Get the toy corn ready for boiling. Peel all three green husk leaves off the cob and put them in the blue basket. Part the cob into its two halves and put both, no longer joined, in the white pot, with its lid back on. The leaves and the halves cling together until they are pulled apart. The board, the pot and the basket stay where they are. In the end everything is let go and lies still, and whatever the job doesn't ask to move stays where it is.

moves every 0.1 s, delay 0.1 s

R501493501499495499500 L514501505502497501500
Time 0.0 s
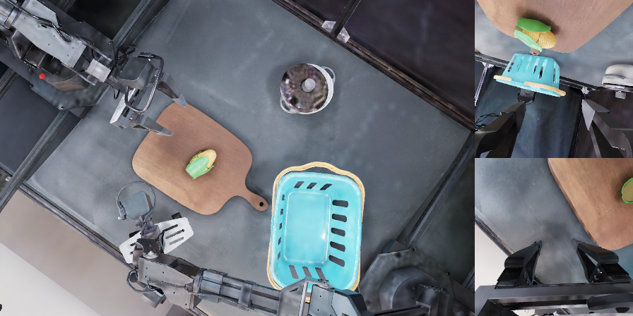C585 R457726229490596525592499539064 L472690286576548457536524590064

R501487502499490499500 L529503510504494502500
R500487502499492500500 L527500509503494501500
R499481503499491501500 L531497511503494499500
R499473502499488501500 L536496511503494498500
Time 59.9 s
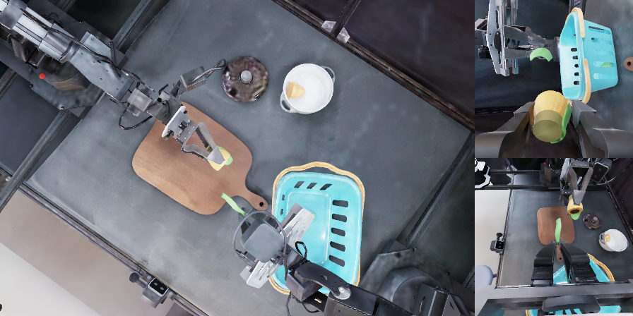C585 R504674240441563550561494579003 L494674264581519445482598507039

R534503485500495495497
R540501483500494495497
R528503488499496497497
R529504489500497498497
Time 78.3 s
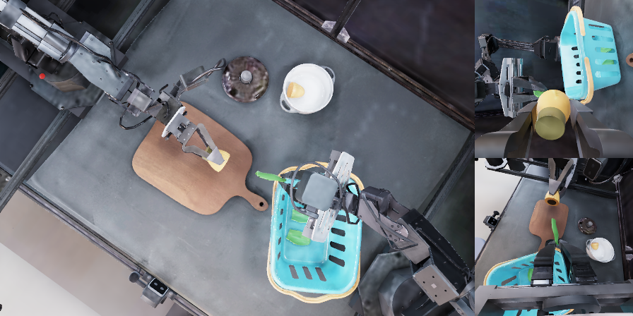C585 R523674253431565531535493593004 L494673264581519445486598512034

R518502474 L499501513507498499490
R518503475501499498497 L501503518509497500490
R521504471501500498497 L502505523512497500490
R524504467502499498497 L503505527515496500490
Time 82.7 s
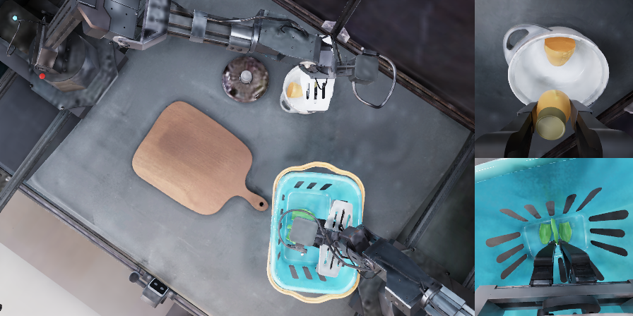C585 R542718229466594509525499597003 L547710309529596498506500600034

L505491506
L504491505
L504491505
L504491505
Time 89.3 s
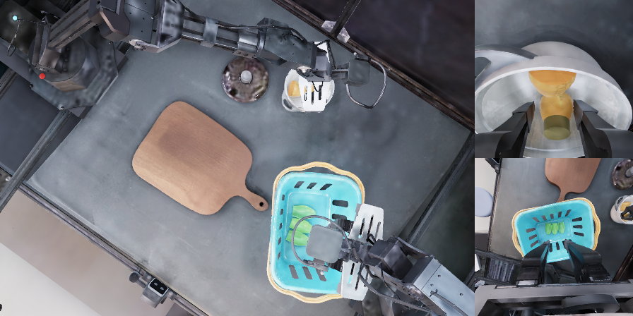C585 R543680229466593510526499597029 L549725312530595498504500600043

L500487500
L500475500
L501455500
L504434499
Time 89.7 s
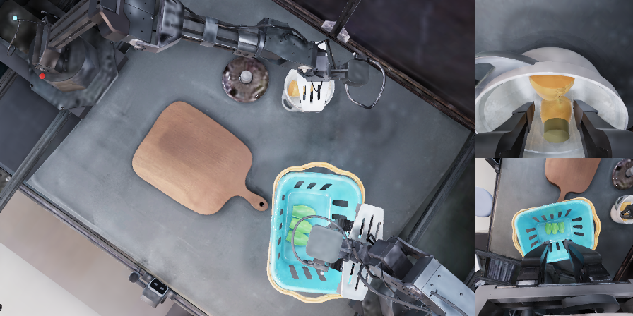C585 R543680229466593510526499597029 L547724312527596499504500600043

L493436502500501492520
L480450504501501488520
L476466504501501488512
L471480504501502486500
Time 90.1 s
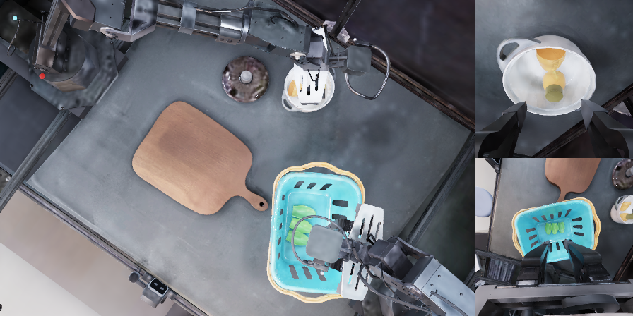C585 R543680229466593510526499597029 L544708313534594499505500600062

L465490504500502484500
L468493504500502485500
L467496504500502484500
L465497506500502483500
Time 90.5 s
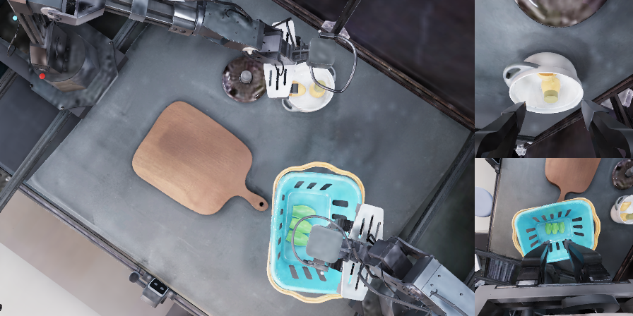C585 R543680229466593510526499597029 L532705315549587498507498600063

L471497505499502486500
L470498505499501485500
L465500506499502484500
L470499505499502486500
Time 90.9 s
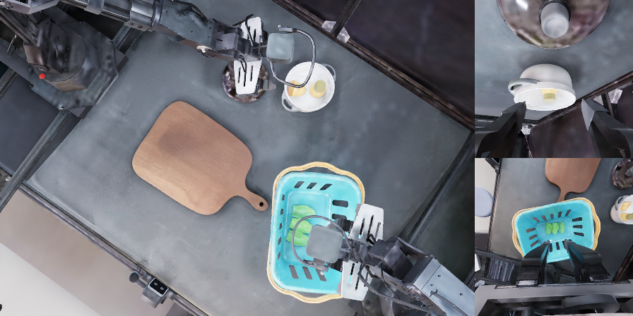C585 R543680229466593510526499597029 L519705317567575497509497600063

L471502505498501487500
L471505505498501487500
L473506504498501488500
L482504503499501491500
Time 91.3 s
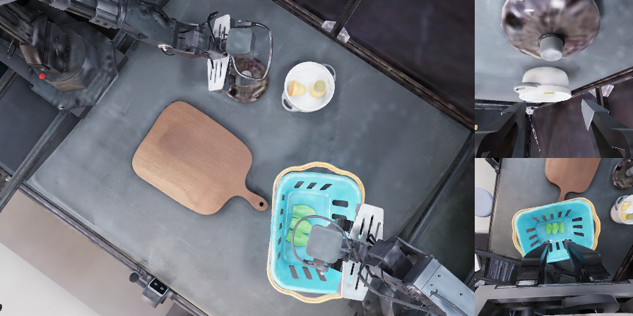C585 R543680229466593510526499597029 L511705319577564494509498600063

L489510502499501494500
L493514501498501495500
L494517500498501496500
L495517500498500497500
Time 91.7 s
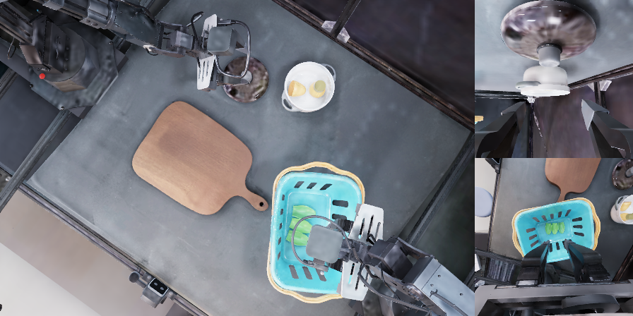C585 R543680229466593510526499597029 L507706320583556493510498599063

L495517500498500498500
L495516500499500498500
L495516500499501499500
L495516501499501499500
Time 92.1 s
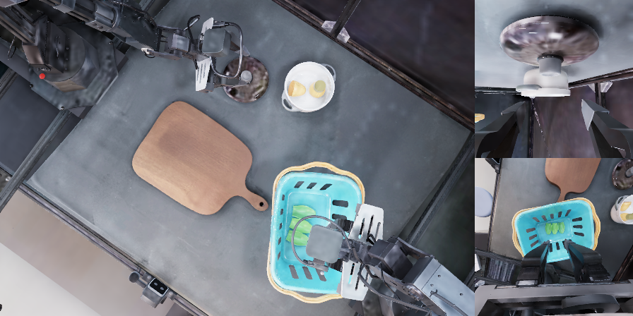C585 R543680229466593510526499597029 L507710320586551491511499599063

L495514501
L496511500
L496509499
L496508499
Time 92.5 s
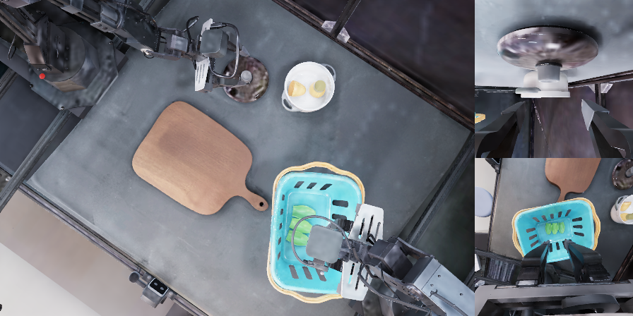C585 R543680229466593510526499597029 L507711320587549491511499599063

L496509499
L496509499
L497506499
L498504499
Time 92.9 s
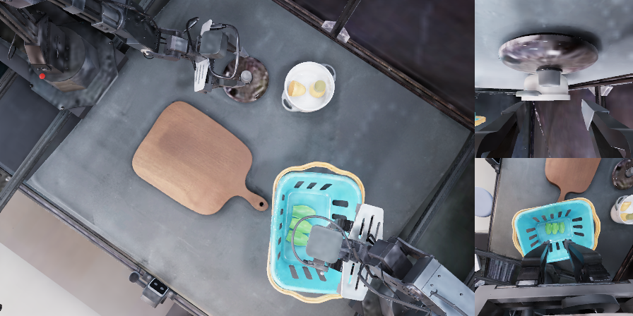C585 R543680229466593510526499597029 L506713320586550491511499599063

L499502499
hold
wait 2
L505505501499500499491
L510508501499500499491
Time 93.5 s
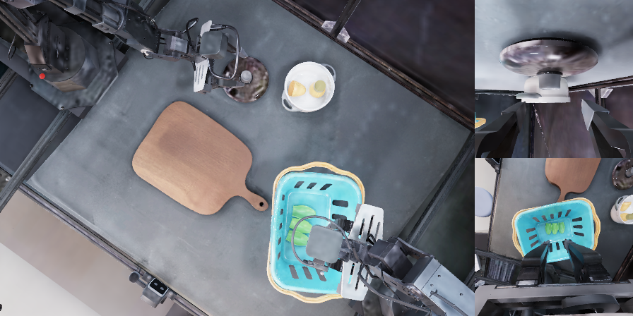C585 R543680229466593510526499597029 L506714320586551490511500599060

L512506502500499499494
L510505503
L508505502
L507505501
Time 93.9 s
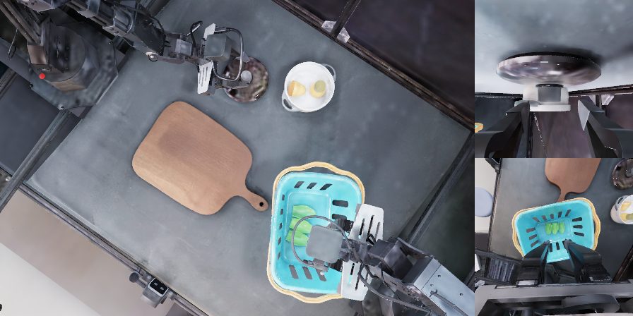C585 R543680229466593510526499597029 L507718320585551491511501599054

L506504500
L505504500
L506504501
L506504500
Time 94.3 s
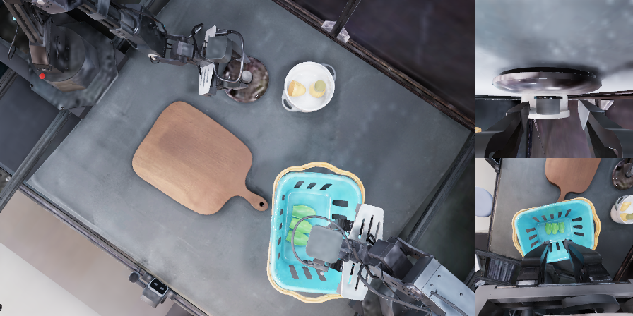C585 R543680229466593510526499597029 L508721320585551491510501599054

L505501500
L505498500
L504498501
L504498501
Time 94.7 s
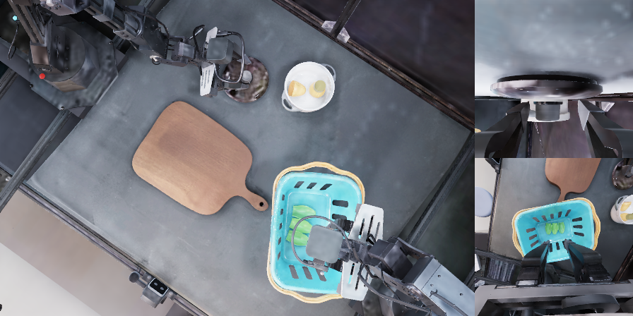C585 R543680229466593510526499597029 L508722320586551491510501599054

L504498500
L503498500
L503498500
L502498500
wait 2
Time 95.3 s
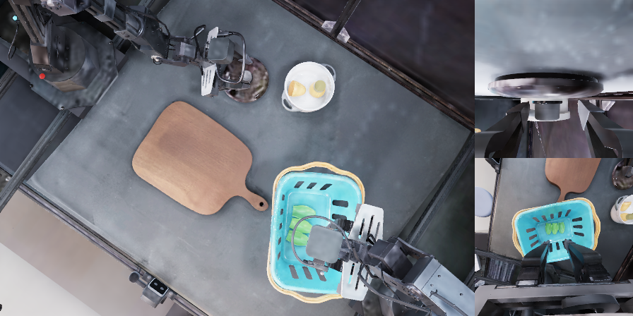C585 R543680229466593510526499597029 L509722320586550491511500599054

hold
L500499500500500500466
L500499500500500500466
L501499500500500500478
L500499500500500500488
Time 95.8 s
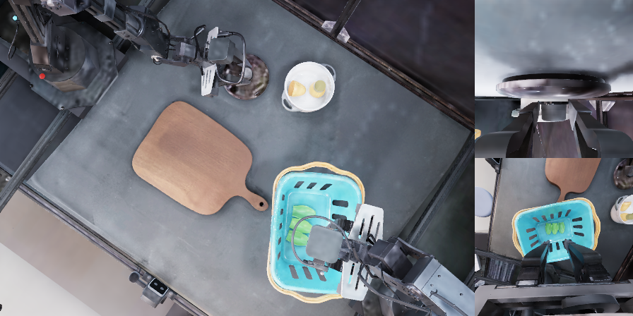C585 R543680229466593510526499597029 L509722320586551491511500599032

L500499500500500500488
L500499500500500500488
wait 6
L500486500500500498490
L500473500500500496490
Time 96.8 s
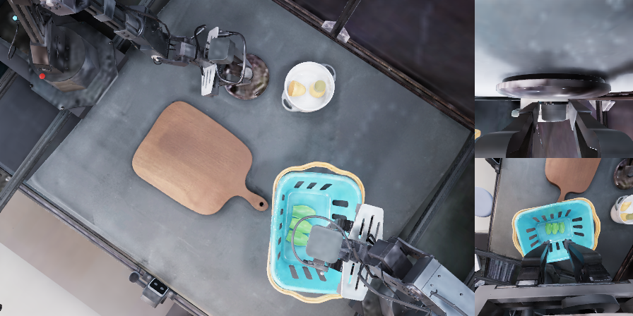C585 R543680229466593510526499597029 L509721320586550491511500599032

L500456500500499494490
L499448500500499493490
L515453496499500494490
L531463491499500497490
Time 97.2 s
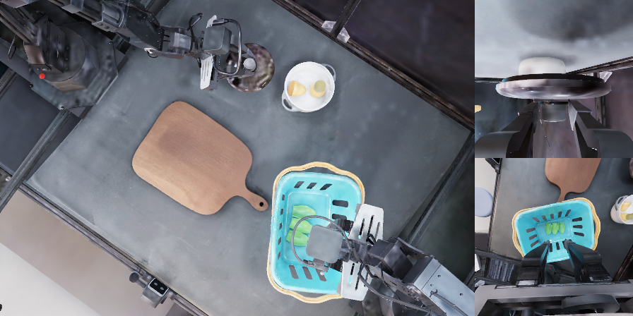C585 R543680229466593510526499597029 L511705321590543492510498600032

L540480488
L543490488499501501490
L543500489500501503490
L543504490500501503490
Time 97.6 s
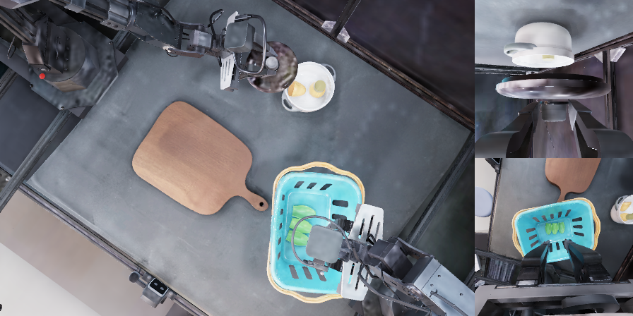C585 R543680229466593510526499597029 L524697318591542491510498599032

L540504489
L536504490499501502490
L528504492
L523508494499500503490
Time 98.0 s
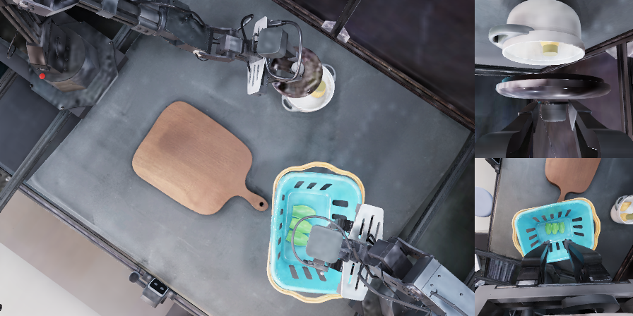C585 R543680229466593510526499597029 L538697315589544491511499599032

L518511494500500503490
L515511494500500503490
L513510495499500503490
L511508495
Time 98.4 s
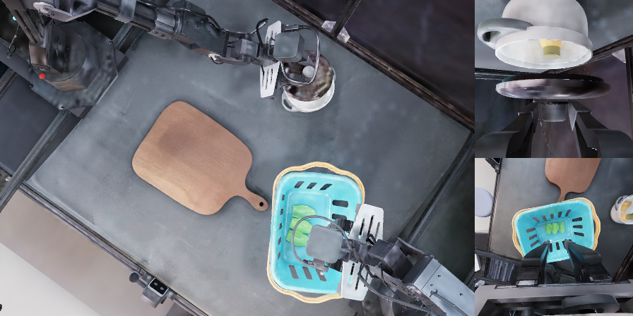C585 R543680229466593510526499597029 L542700314588547491511499599032

L509507496500500502490
L508507496
L509506496500500502490
L509506495
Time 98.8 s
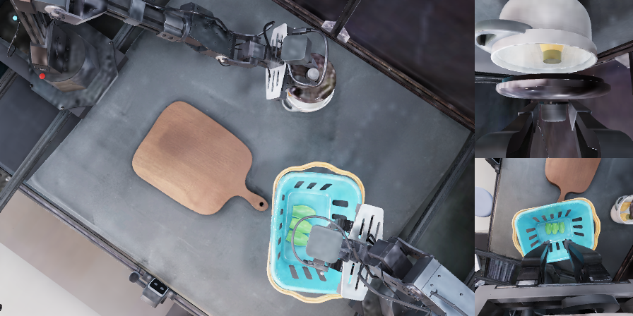C585 R543680229466593510526499597029 L545702313587549491510500599032

L506505496
L504503497
L503501497
L503501497
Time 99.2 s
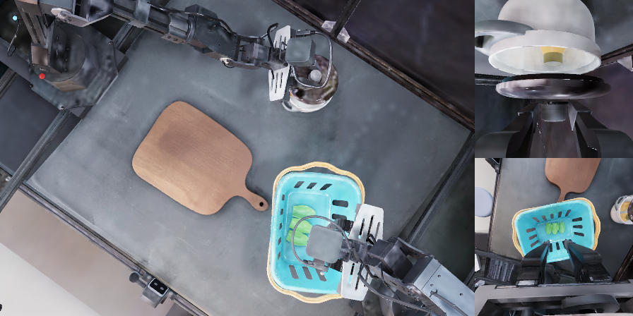C585 R543680229466593510526499597029 L546704313586550491510500599032

L503501497
L502501497
L502501498
hold
hold
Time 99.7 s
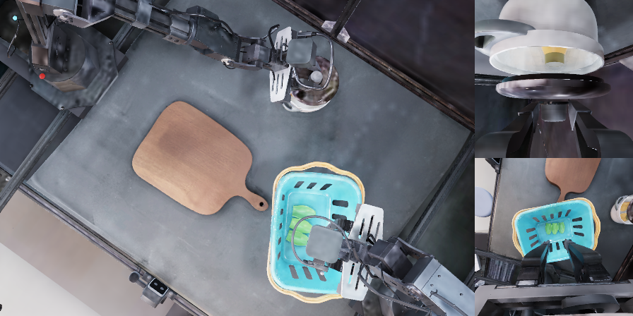C585 R543680229466593510526499597029 L547704312586550491510500599032

hold
hold
L496503499
L494506498
L491508496
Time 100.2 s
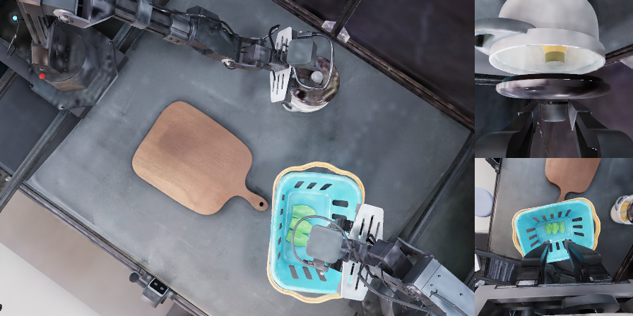C585 R543680229466593510526499597029 L547704312587549491511500599032

L491509497
L493509499
L496510501
L497510501
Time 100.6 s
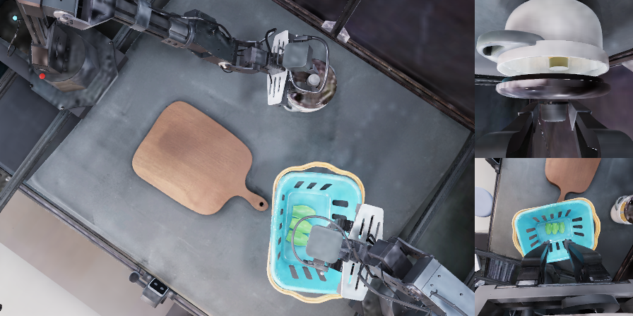C585 R543680229466593510526499597029 L546706311587549491511500599032

L497510501
L498508501
L498508501
L498506501
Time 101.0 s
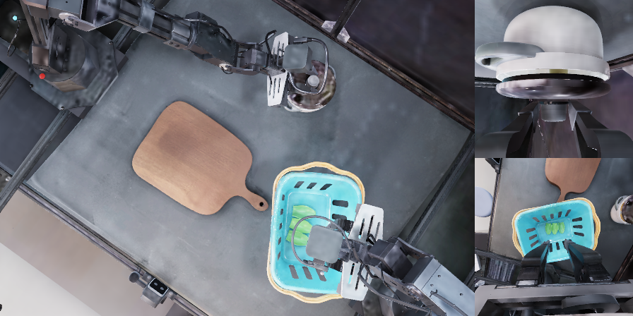C585 R543680229466593510526499597029 L546708311586549491511500599032

L498504500
L498502501
L498502500
L498502500
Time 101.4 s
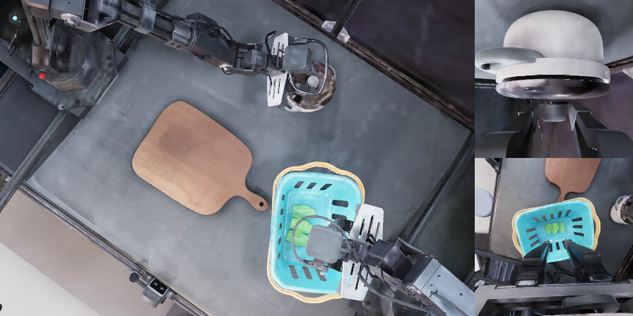C585 R543680229466593510526499597029 L546708311586549491511500599032

L498502500
L498502500
L498502500
L499501500
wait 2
L500500500500500501514
L500500500500500501508
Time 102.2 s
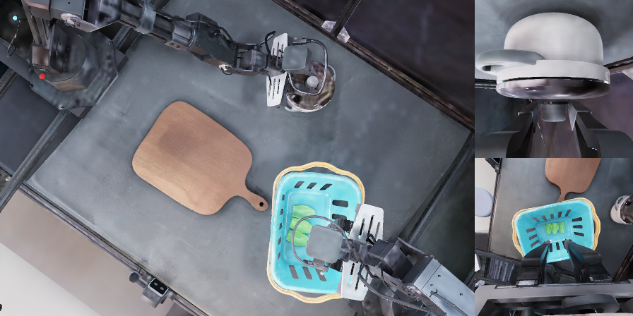C585 R543680229466593510526499597029 L545709311586550491511500599034

L499500500500500501505
hold
hold
hold
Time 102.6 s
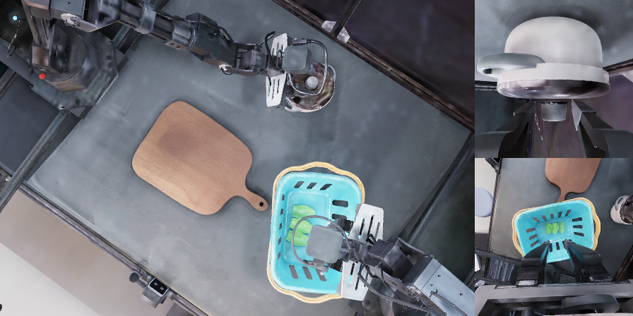C585 R543680229466593510526499597029 L545709311586551491511500599040

L495490501
L490481501
L479469503499500499515
L471462504499500499515
L462456506500500499509
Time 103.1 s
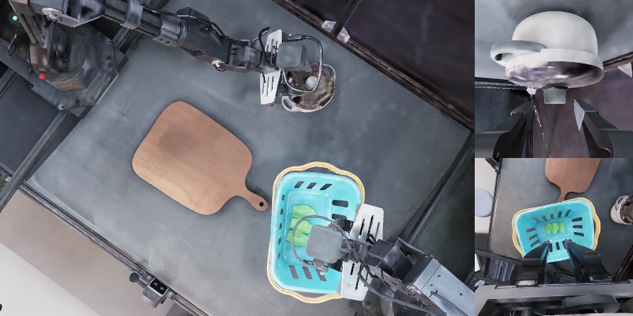C585 R543680229466593510526499597029 L539701311585551490511500599053

L457455507
L471469505
L487487505
L496499503
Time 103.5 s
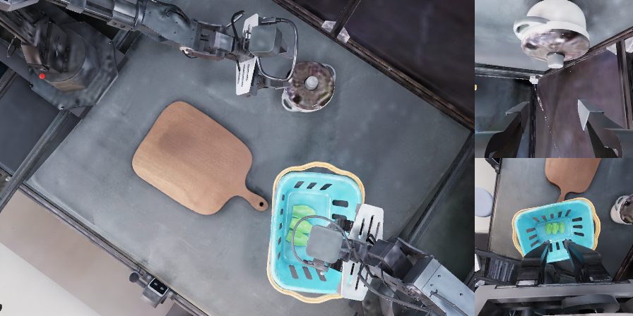C585 R543680229466593510526499597029 L529690312586550490512500599054

L498501503
L499500503
L499500503
L500499503
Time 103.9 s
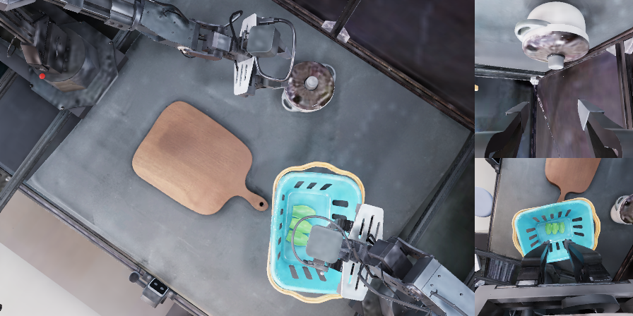C585 R543680229466593510526499597029 L528690312586551490512500599054

L500500502
hold
hold
hold
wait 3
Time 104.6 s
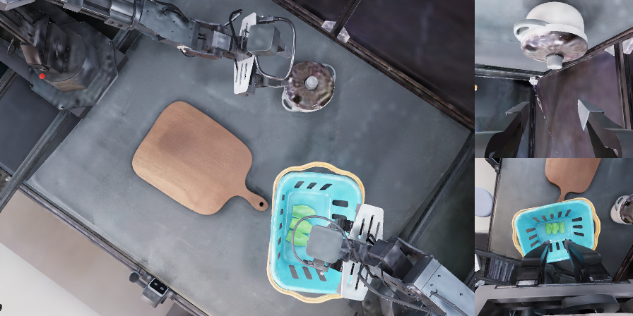C585 R543680229466593510526499597029 L528690313586551490511500599054

hold
hold
hold
hold
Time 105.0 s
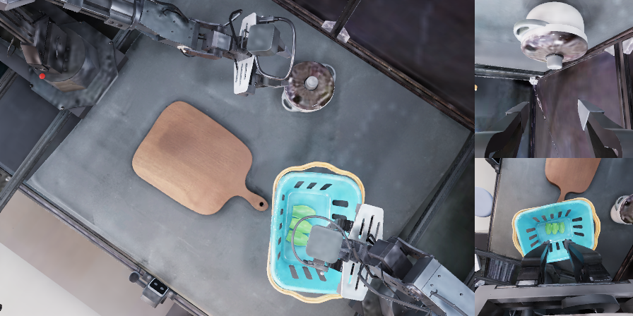C585 R543680229466593510526499597029 L528690313586551490511500599054

hold
hold
hold
hold
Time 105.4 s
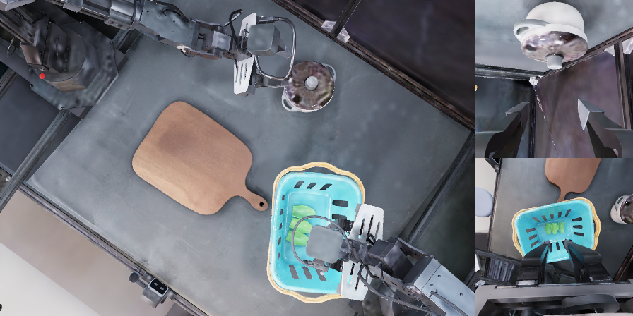C585 R543680229466593510526499597029 L528690313586551490511500599054

hold
hold
hold
hold
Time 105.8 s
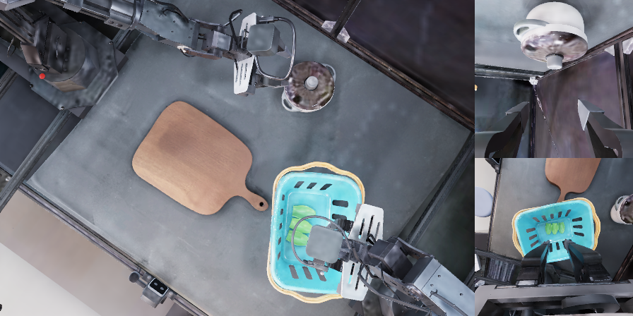C585 R543680229466593510526499597029 L528690313586551490511500599054

done
